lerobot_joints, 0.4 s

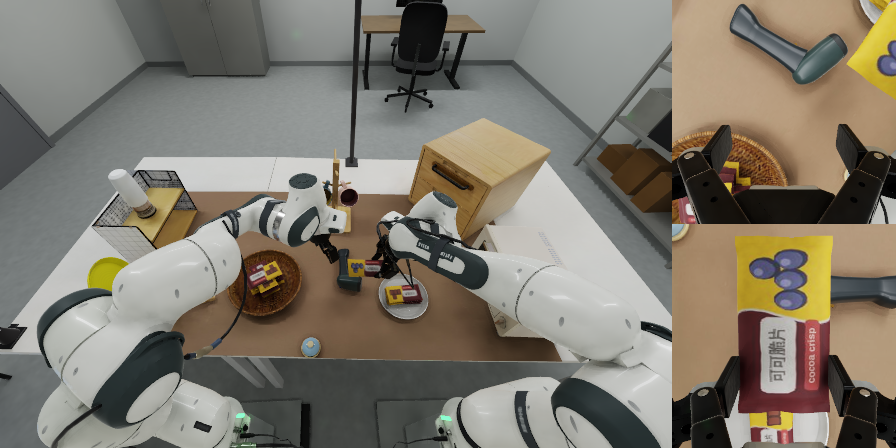R joints 11 -17 13 -138 33 127 -84, 404 -109 174, -2 41 -91, 100 3 -1, 66. L joints -19 -7 -18 -122 -8 123 24, 446 63 197, 6 -12 -99, -82 -58 2, 87. Camera -81 17 964, 65 1 -76, 1 -100 -1
{"right_j1.pos": 10.8, "right_j2.pos": -16.6, "right_j3.pos": 13.0, "right_j4.pos": -138.0, "right_j5.pos": 32.5, "right_j6.pos": 126.7, "right_j7.pos": -84.5, "right_grip.pos": 75, "left_j1.pos": -18.8, "left_j2.pos": -6.6, "left_j3.pos": -17.9, "left_j4.pos": -121.7, "left_j5.pos": -8.3, "left_j6.pos": 122.8, "left_j7.pos": 24.0, "left_grip.pos": 99}

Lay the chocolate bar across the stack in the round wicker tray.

{"right_j1.pos": 13.5, "right_j2.pos": -8.0, "right_j3.pos": 18.2, "right_j4.pos": -131.8, "right_j5.pos": 32.0, "right_j6.pos": 132.4, "right_j7.pos": -77.9, "right_grip.pos": 30, "left_j1.pos": -21.5, "left_j2.pos": -10.4, "left_j3.pos": -15.7, "left_j4.pos": -125.5, "left_j5.pos": -14.8, "left_j6.pos": 122.6, "left_j7.pos": 49.8, "left_grip.pos": 100}
